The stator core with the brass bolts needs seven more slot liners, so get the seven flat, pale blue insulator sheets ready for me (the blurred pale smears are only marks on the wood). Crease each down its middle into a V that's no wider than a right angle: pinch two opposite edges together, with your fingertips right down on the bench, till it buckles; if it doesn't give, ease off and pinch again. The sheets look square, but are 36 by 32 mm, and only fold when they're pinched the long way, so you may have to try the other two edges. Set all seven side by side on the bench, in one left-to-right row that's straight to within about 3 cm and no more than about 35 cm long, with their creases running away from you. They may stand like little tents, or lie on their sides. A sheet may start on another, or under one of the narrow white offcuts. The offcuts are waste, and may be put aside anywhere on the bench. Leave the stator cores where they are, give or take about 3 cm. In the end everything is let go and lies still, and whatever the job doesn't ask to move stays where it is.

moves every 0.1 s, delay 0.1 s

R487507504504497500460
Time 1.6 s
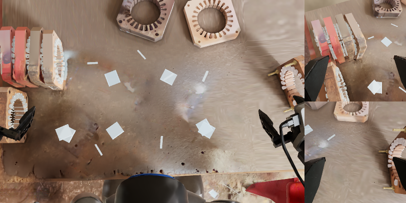C583 R572680272468560573593504537075e585673207 L435661271530562573593496465082e427655208

R474515508508494501460
R452524515510483503460
R439529520510475504466e495522504
R439527523508470504479e498511514
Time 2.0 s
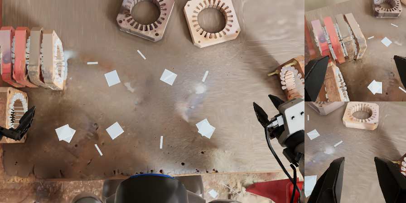C583 R559686277455551573586503551023e584678210 L435661271530562573594496465082e427655208

R443524523505469503492
R452520521501469500500
R460519519498471498500
R467519517495472495500
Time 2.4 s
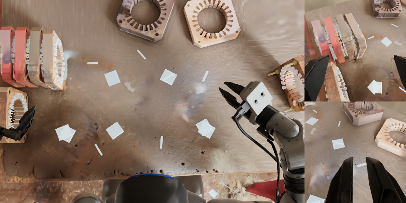C583 R541691285429546554561501579015e583679220 L435661271530562573594496465082e427655208

R471519515493472492500
R475521513491471486500
R477521512490470483500
R480522510491469477500
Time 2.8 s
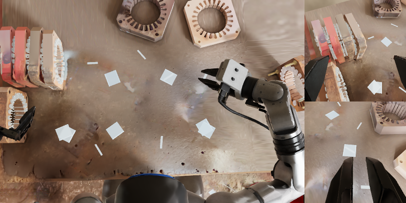C583 R529694291421557523528500596015e577675238 L435661271530562573594496465082e427655208

R484524509493469473500
R488523507496470469500
R490522506499471468500
R493521504504473466500
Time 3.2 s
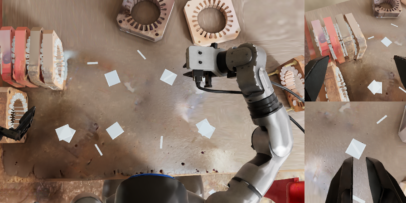C583 R522701294441581492489501599015e564669254 L435661271530562573594496465082e427655208

R493520503507473466500e467481518
R493519501511474466500e473481513
R493520499512475466500
R494519498512479472500
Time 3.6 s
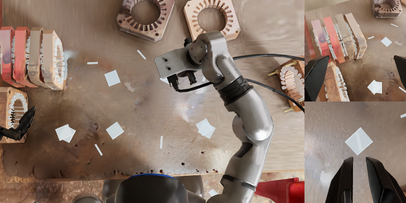C583 R520708295482598489459503591015e553665260 L435661271530562573594496465082e427655208

R493514498512483478500
R496505501509490488500
R496499502506495495500e496491501
R496495503503498499500e498491500
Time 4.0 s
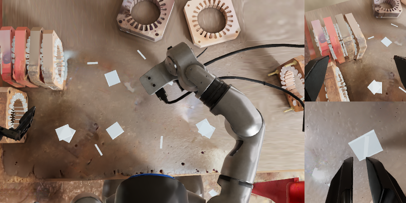C583 R520712295502600498446503584015e549664261 L435661271530562573594496465082e427655208

R496495500
R496496500
R495495500
R496496501
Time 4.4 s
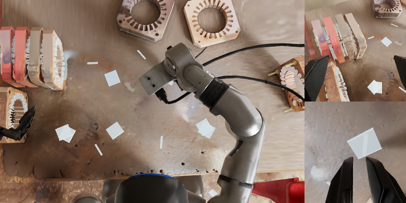C583 R519712295502600498445503584015e549663261 L435661271530562573594496465082e427655208

R497497500
R498498500
hold
hold
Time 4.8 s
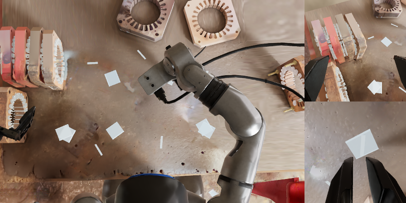C583 R519711295502600499445502584015e548662261 L435661271530562573594496465082e427655208

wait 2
R498503500
R496505501
R496507501
R499506502
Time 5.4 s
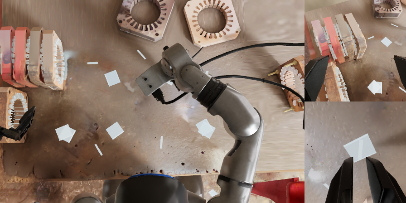C583 R517712295501600499444502583015e547662261 L435661271530562573594496465082e427655208

R501507501500502499500e497495500
R501509501e496494500
R500510500
R502509500
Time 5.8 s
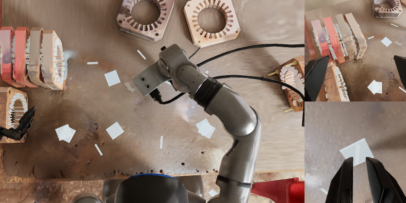C583 R516714295502600499445502583015e546661262 L435661271530562573594496465082e427655208

R502507501
R503506500
R503507500
R502506500
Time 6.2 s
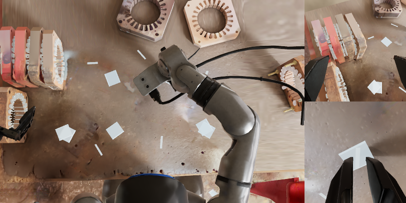C583 R516716295501600499445501584015e545661262 L435661271530562573594496465082e427655208

R502507500e498496500
R503507501e498496500
R500500500500500500500
hold
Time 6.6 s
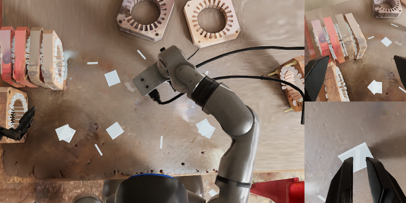C583 R515716295501600500445501584015e545660262 L435661271530562573594496465082e427655208

hold
hold
hold
hold
R501500501500500500485
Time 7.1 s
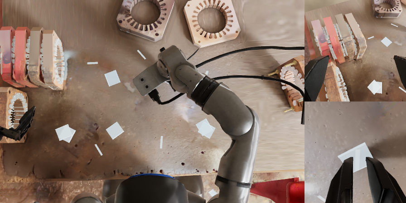C583 R515716295501600499445501584015e545660262 L435661271530562573594496465082e427655208

R501500501500500500484
hold
hold
hold
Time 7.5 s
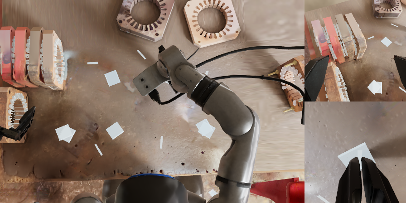C583 R515716295501600499445501583004e545660262 L435661271530562573594496465082e427655208

hold
hold
hold
hold
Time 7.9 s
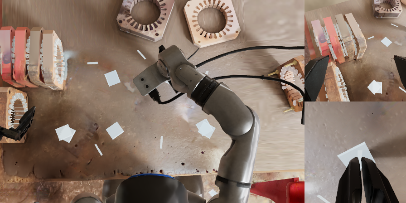C583 R515716295501600500445501584004e545659262 L435661271530562573594496465082e427655208

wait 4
R500488500
R500476500
R494474489500500500497
R488479478
R484495468499500500497
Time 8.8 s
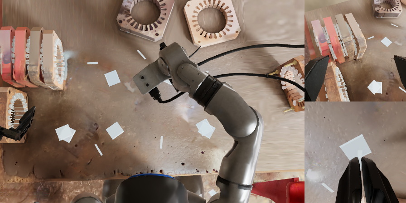C583 R515709293501600500445501584004e546656261 L435661271530562573594496465082e427655208

R482506466
R487516477e496500501
R493520489e495505502
R498519496
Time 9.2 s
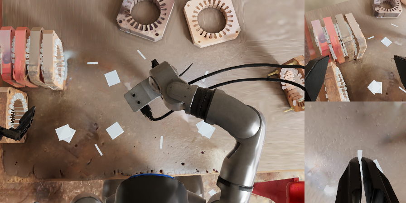C583 R511714284502600499446502584004e546656261 L435661271530562573594496465082e427655208

R499514498
R499507499500500500514
R499503499500500500512
R499501500500500500508
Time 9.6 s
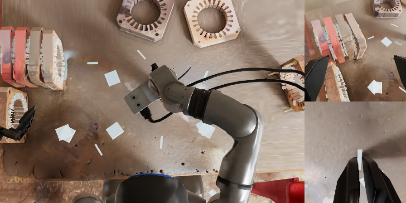C583 R511716284502600499446502584014e545657261 L435661271530562573594496465082e427655208

hold
hold
hold
hold
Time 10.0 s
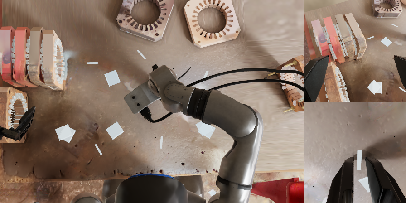C583 R511717284502600499446502584014e545656261 L435661271530562573594496465082e427655208

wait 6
R499487500
R500474500
R502472503500494500540
R504479505499488500540
R508489512499480500527
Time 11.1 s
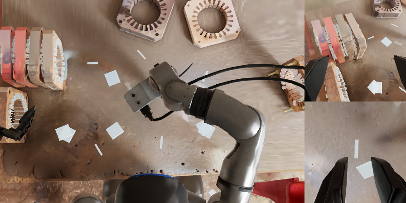C583 R511709285501600498439502580050e546654261 L435661271530562573594496465082e427655208

R512493519501475500508
R514497521501472500500
R515499520501471499500
R513505517501476499500
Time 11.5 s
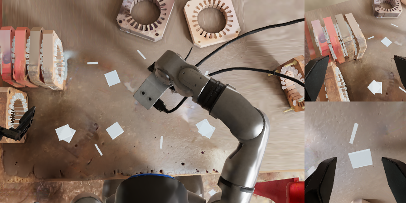C583 R515708292501600499420501560055e547655261 L435661271530562573594496465082e427655208

R509511513501480499500
R506517508501489500500e495505502
R503521504501495500500e496504501
R503518501
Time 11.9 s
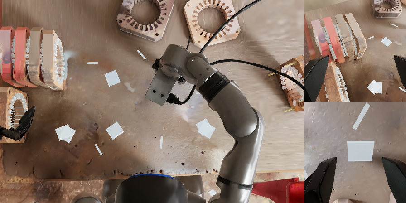C583 R517715295502600500411502545055e546658261 L435661271530562573594496465082e427655208

R500513500
R501506500
R501503501
R502502500
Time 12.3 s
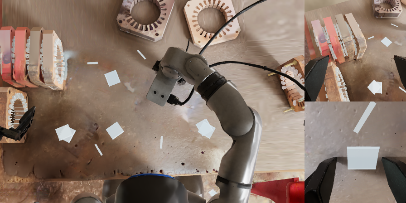C583 R516717295501600499411501546055e545659262 L435661271530562573594496465082e427655208

R502501500
R502501499
R502501499
R501501499
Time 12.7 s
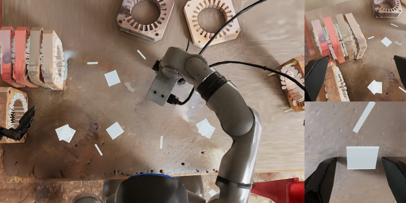C583 R516717295500600500411500545055e545659262 L435661271530562573594496465082e427655208

R501501499
hold
R499503499
R498504500
R497507499
R500500500
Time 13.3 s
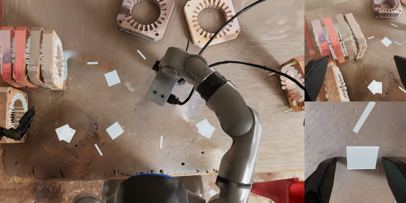C583 R516717296501600500411501545055e545659262 L435661271530562573594496465082e427655208

R500500500
hold
hold
R500501500500500500460
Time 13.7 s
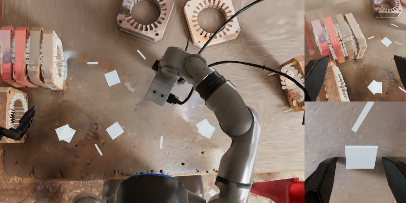C583 R516717296501600500411501545055e545659262 L435661271530562573594496465082e427655208

R500501500500500500460
R500501500500500500470
R500501499500500500478
R500500499500500500478
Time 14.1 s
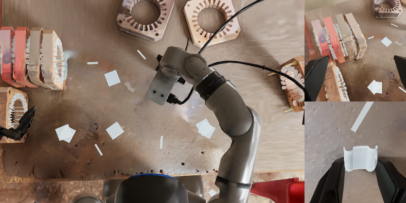C583 R516717296501600500411500545033e545659262 L435661271530562573594496465082e427655208

R500500499500500500478
hold
hold
hold
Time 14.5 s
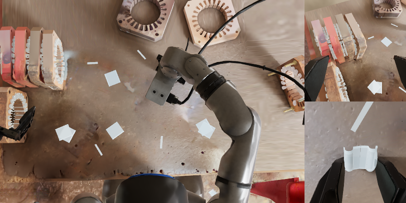C583 R516717296501600500411500546033e545659262 L435661271530562573594496465082e427655208

hold
R500500500500500500514
R500499500500500500510
R500499499500500500508
hold
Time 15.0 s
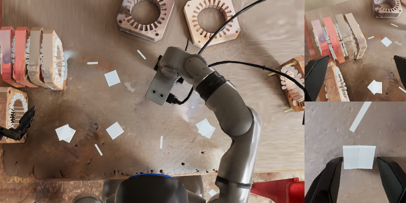C583 R516717296500600501411500546042e545659262 L435661271530562573594496465082e427655208

hold
hold
hold
R500499501500500500468
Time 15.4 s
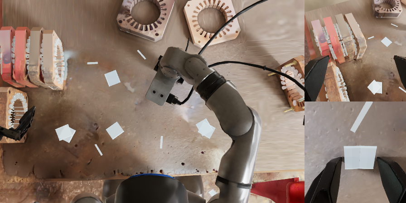C583 R516717296501600500411500546042e545659262 L435661271530562573594496465082e427655208

R500499501500500500468
R500499501500500500479
R499500500500500500479
R499502500500500500483
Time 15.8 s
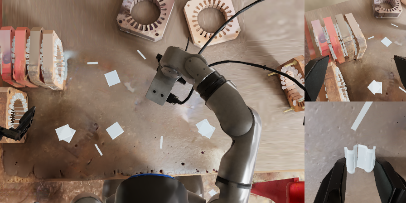C583 R517717296501600500411501546016e545659262 L435661271530562573594496465082e427655208

R498499501500500501495
R498499501500500501495
R499499501500500500495
R499499500500500500505
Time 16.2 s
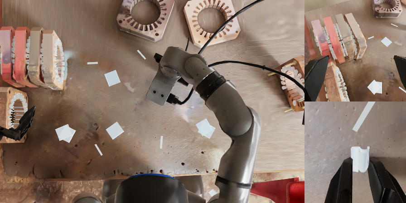C583 R516717296502600500411502546016e545659262 L435661271530562573594496465082e427655208

hold
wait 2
R499487500
R499474500
R495473492500496501500
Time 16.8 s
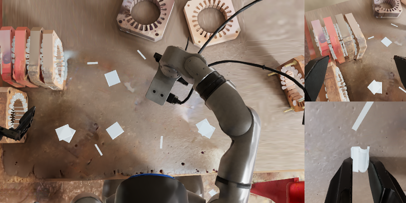C583 R516712296502600501411501545016e545657261 L435661271530562573594496465082e427655208

R492479484500493501500
R484490468499485500500
R478496457499480500500
R474500447499475500500
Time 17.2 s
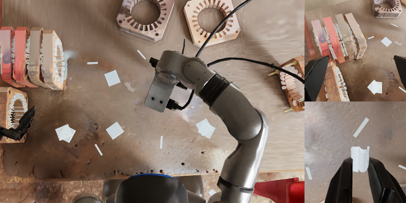C583 R512708287502600500405502531016e547652260 L435661271530562573594496465082e427655208

R473500444500473500500
R477507452501476500500
R482513462501481500500
R490520479501489500500
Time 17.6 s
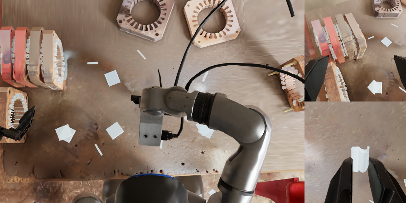C583 R503709269502600499400502503016e546650260 L435661271530562573594496465082e427655208

R496523492501495500500
R500520500
R501515502
R501508502501500500520
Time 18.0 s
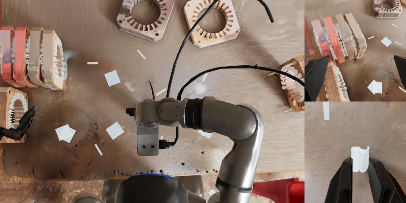C583 R502716267502600499400502499016e544652261 L435661271530562573594496465082e427655208

R501504502501500500520
R501502502501500500512
R501501502
R501501502
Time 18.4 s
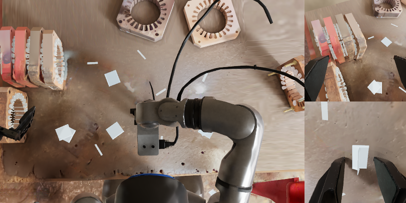C583 R502717267501600499400501499035e544653261 L435661271530562573594496465082e427655208

R501501501
hold
hold
hold
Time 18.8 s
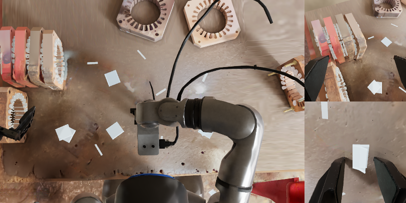C583 R502717268501600500400501499035e544653261 L435661271530562573594496465082e427655208

hold
hold
hold
hold
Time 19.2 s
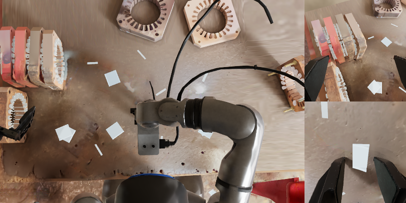C583 R502717268501600500400501499035e544652261 L435661271530562573594496465082e427655208

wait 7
R500487500
R500473500
R490470496499494501521
R481477491498487501521
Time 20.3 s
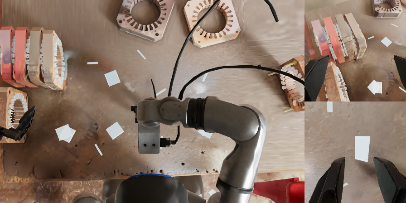C583 R502711268502600501400502498044e543651260 L435661271530562573594496465082e427655208

R471487489499478501511
R465492488500472501500
R461495488500468501500
R461495491501468501500
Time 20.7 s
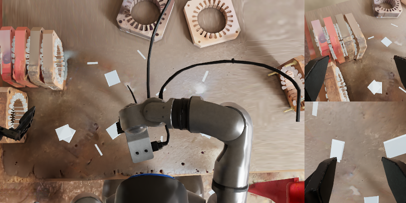C583 R490709262502600499406501466055e534651260 L435661271530562573594496465082e427655208

R468502493501474502500
R474509496501479502500
R485516499501489502500
R493519502501495501500
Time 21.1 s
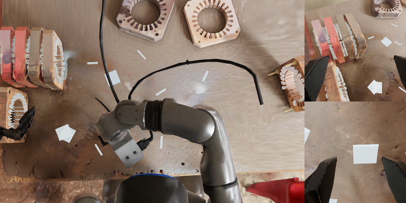C583 R480713259501600499419500442055e525655260 L435661271530562573594496465082e427655208

R499516503
R499512502
R499505502
R499503501
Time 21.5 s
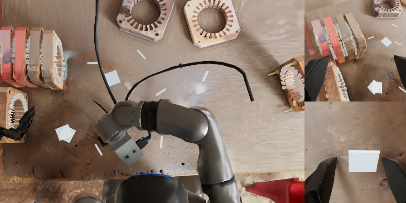C583 R480717260500600500420500440055e523658260 L435661271530562573594496465082e427655208

R500503500
R500503500
R500503500
R500503500
R500503500
R500503500
R497501500500501500495
R495499500500501500495
R495500500500501500460
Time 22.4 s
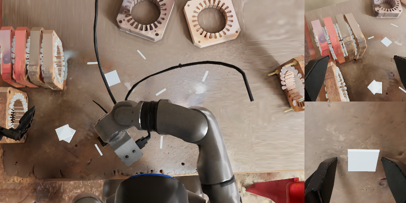C583 R479717260500600501420500440051e523658260 L435661271530562573594496465082e427655208

R498500500500501499460
R499500499499500499474
R499500499499500500478
R499500499499500500478
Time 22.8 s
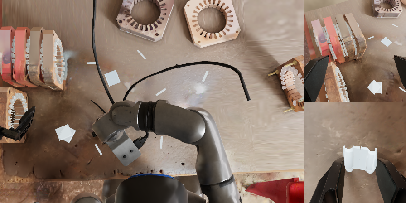C583 R479717260500600501420501440033e522658259 L435661271530562573594496465082e427655208

R500500499499500500478
hold
hold
hold
hold
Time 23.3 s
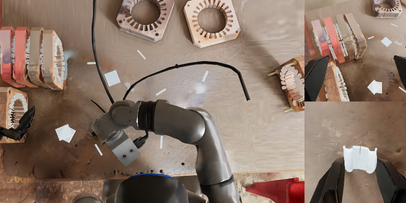C583 R479717260500600500419500441033e522658259 L435661271530562573594496465082e427655208

R500500499500500500514
R500500499500500500510
R500500499500500500507
hold
